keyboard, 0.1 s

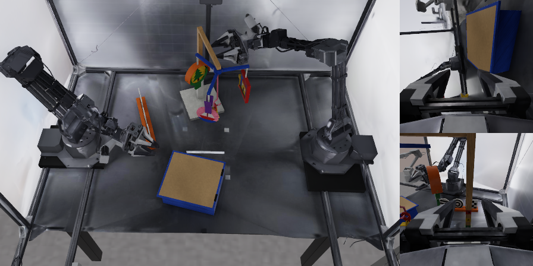R 64 944 1038, -95 -1 -31, -30 -5 95, 50. L -153 1039 652, 90 30 -32, -28 95 11, 53. Camera 1206, 0 82 57, 100 0 0

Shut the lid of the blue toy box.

esc
